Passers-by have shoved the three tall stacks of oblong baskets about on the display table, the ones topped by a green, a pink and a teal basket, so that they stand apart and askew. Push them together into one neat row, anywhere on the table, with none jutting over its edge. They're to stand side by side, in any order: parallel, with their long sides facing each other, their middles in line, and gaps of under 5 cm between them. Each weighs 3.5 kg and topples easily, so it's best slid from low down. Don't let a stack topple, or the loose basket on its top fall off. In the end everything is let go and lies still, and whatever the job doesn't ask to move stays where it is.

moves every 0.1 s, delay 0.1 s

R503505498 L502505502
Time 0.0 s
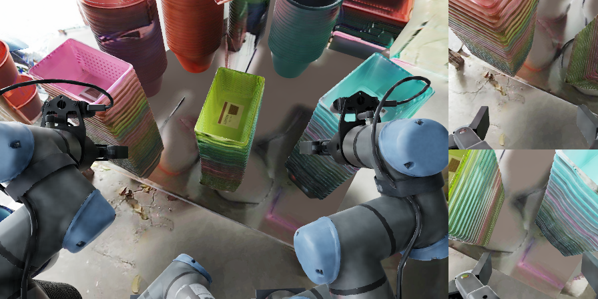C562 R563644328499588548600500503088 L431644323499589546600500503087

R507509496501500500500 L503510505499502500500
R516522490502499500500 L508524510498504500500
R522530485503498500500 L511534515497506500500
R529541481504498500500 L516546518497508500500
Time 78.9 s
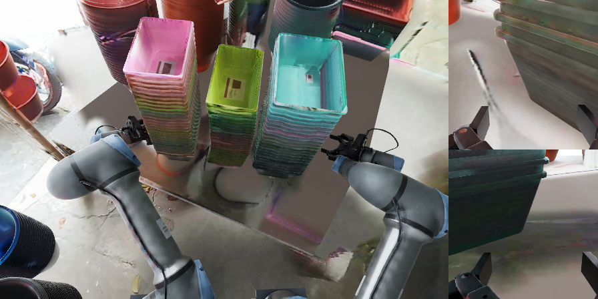C562 R622776408426536556560500580088 L428783431573543553559500419087

L507495502500502499500
L507495501
L506495502
L506495502
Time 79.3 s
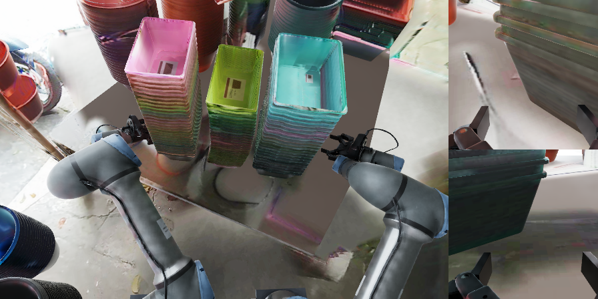C562 R622776408426536556560500580088 L429783431574543552557499418087

L506495502
L507495502
L507495502
L507496502501502500500
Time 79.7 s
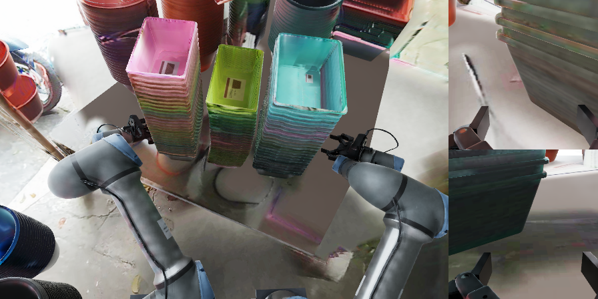C562 R622776408426536556560500580088 L430782431574543552557499418087

L506496501
L507496501
L508496501
L508496502
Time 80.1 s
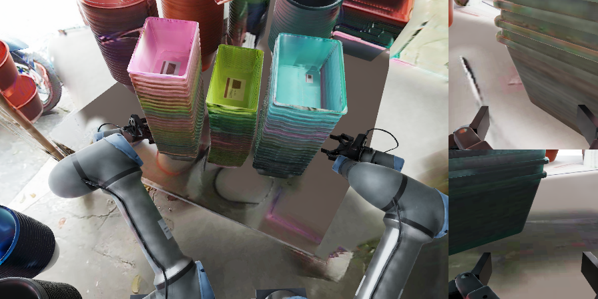C562 R622776408426536556560500580088 L431782431575543551556500417087

L500500500
hold
L494501500
L496501500
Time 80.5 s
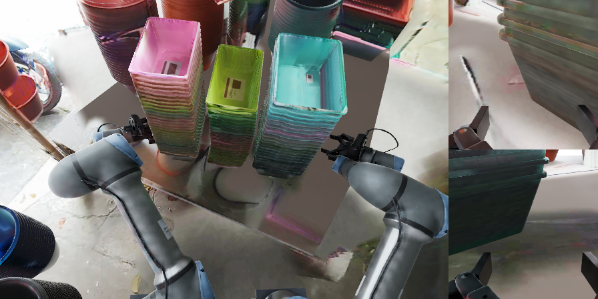C562 R622776408426536556560500580088 L431782431575543551556500417087

L497501500
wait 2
L501502500
L502504500
L504507500
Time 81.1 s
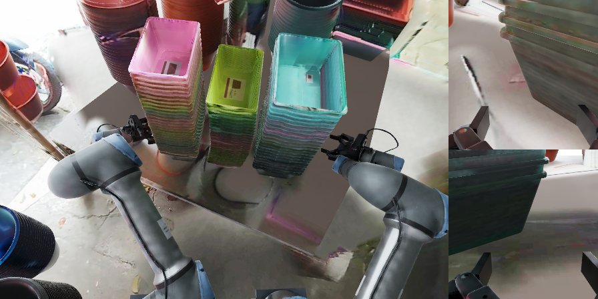C562 R622776408426536556560500580088 L430782431575543551556500417087

L506509500
L506509499
L505508499
L503506500
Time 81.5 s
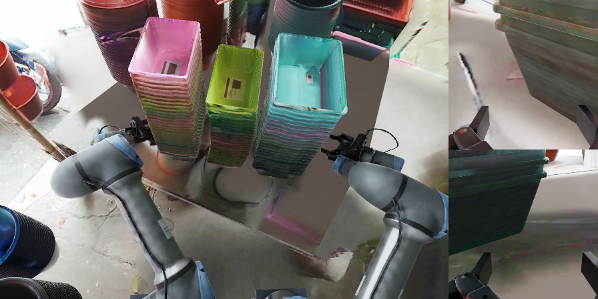C562 R622776408426536556560500580088 L432785431575543551556500417087

L503504500
L502500500
L502498500
L502497500
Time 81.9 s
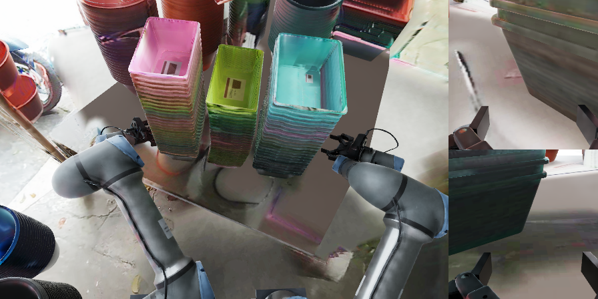C562 R622776408426536556560500580088 L433787431575543551556500417087

L501495501
L501494501
L501494501
L501495501
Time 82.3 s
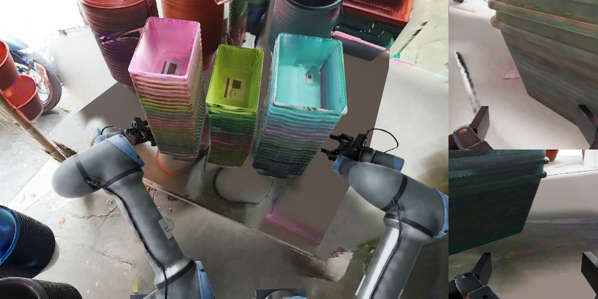C562 R622776408426536556560500580088 L433786431575543551556500417087

L501494501
L502493501
L502493501
L503493501
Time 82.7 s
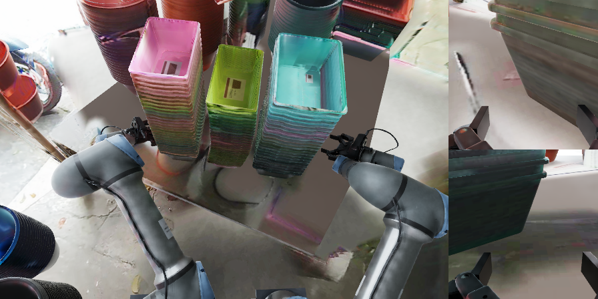C562 R622776408426536556560500580088 L433785430575543551556500417087

L503493502
L504493502
L505493502
L505493502
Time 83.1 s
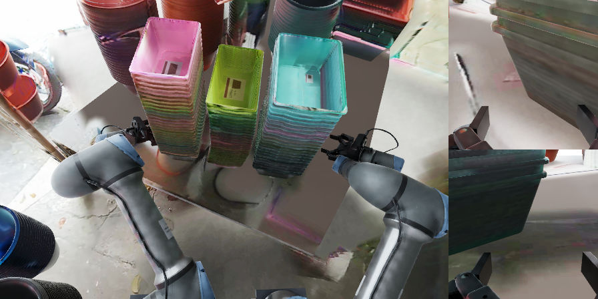C562 R622776408426536556560500580088 L434785431575543551556500417087

L506494502
L506494502
L506495501500501500500
L506495501
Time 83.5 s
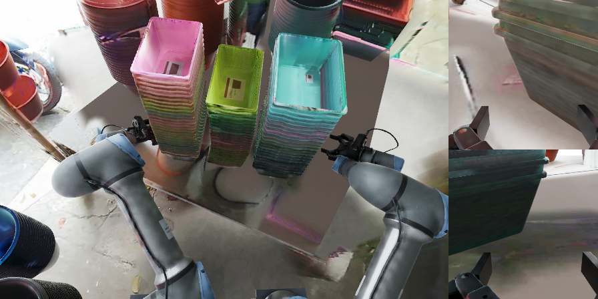C562 R622776408426536556560500580088 L435784431575543551556500417087

L506495501
L506495501
L506495501
L506495501500501500500
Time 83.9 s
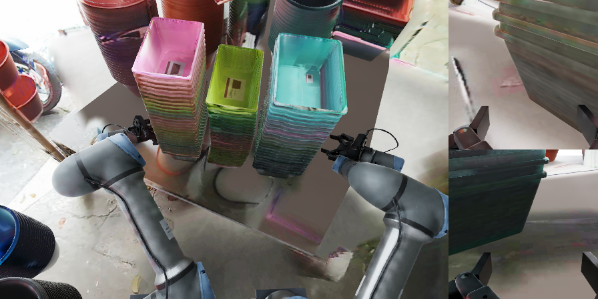C562 R622776408426536556560500580088 L436783431575543550556500417087

L507495502
L507495501
L506495502
L506495501500501499500
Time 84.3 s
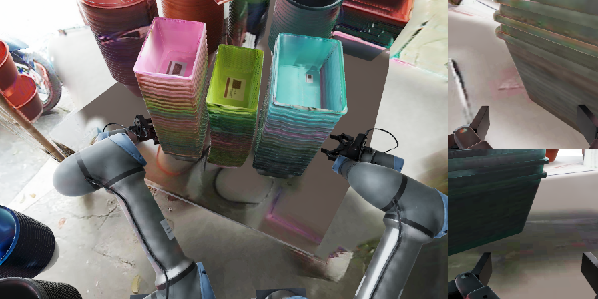C562 R622776408426536556560500580088 L437783431575543550555500417087

L506495501
L506495501
L505495502
L504496502
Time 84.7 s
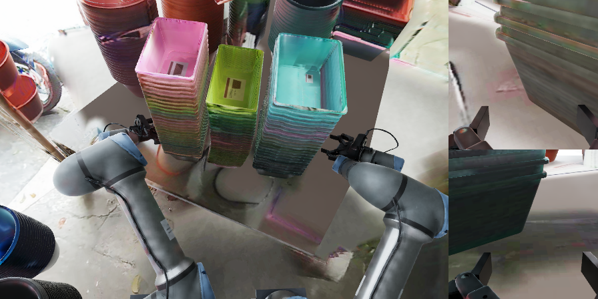C562 R622776408426536556560500580088 L438782431576543549555499416087

L503497501
L503497501
L503497501
L503497501
L503497501
L503497501
L503497501
L503497501
L503497501
L503497501
L503497501
L503497501
L499498502
L495500502
L489498503
L485498502
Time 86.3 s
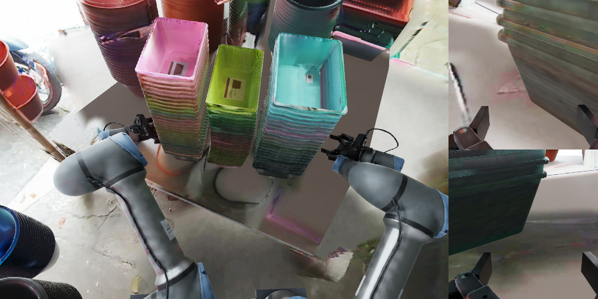C562 R622776408426536556560500580088 L437782431576543549555499416087

L472493504
L460489506
L450486508
L451485508
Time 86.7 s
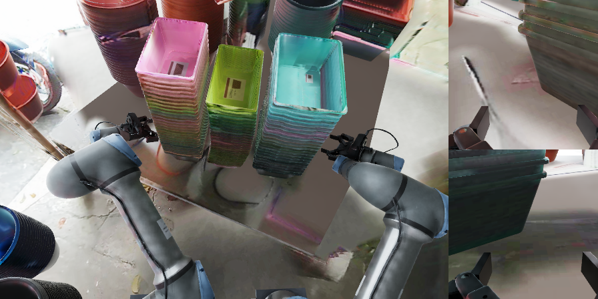C562 R622776408426536556560500580088 L427780433576543549555498416087

L463489506
L475492504
L489497502
L495499501
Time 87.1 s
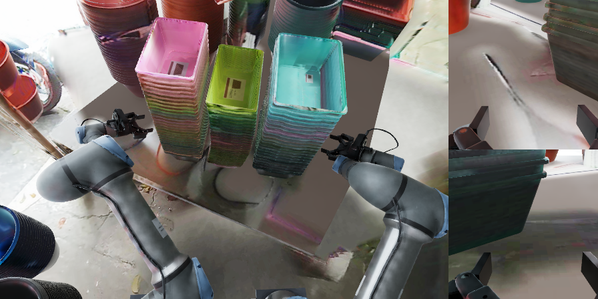C562 R622776408426536556560500580088 L414777435576543549555499416087

hold
hold
hold
hold
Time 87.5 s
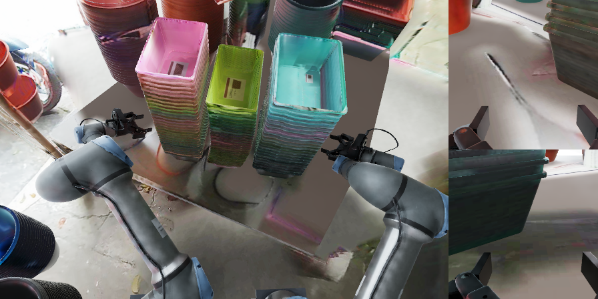C562 R622776408426536556560500580088 L414777435576543549555499416087

hold
hold
hold
hold
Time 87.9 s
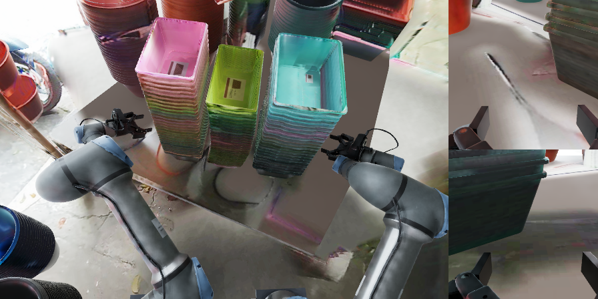C562 R622776408426536556560500580088 L414777435576543549555499416087

hold
hold
hold
hold
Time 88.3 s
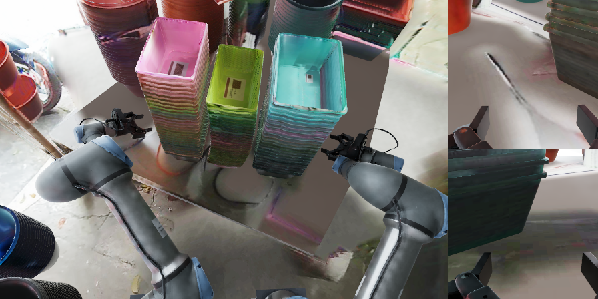C562 R622776408426536556560500580088 L414777435576543549555499416087

done
